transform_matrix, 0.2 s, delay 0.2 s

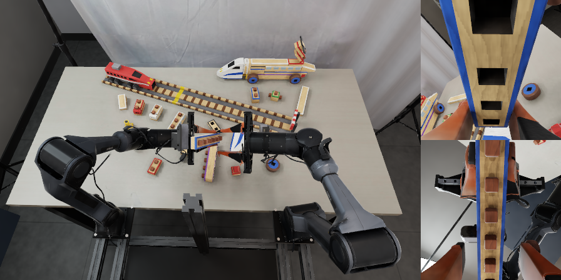R 161 -62 287, 17 94 -28, -82 -2 -57, 51. L 217 -33 210, 12 -98 -16, -82 0 -58, 31. Camera -192 -49 903, 50 3 -86, 3 -100 -2
right matrix: 0.546 -0.819 0.174 0.161 -0.330 -0.019 0.944 -0.062 -0.770 -0.573 -0.281 0.287; gripper: 0.051
left matrix: -0.565 -0.816 0.119 0.217 -0.204 -0.002 -0.979 -0.033 0.799 -0.578 -0.165 0.210; gripper: 0.031

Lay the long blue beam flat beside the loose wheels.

right matrix: 0.553 -0.817 0.167 0.165 -0.316 -0.020 0.949 -0.050 -0.771 -0.577 -0.269 0.282
left matrix: -0.570 -0.813 0.117 0.216 -0.203 0.001 -0.979 -0.033 0.796 -0.582 -0.165 0.210; gripper: 0.018
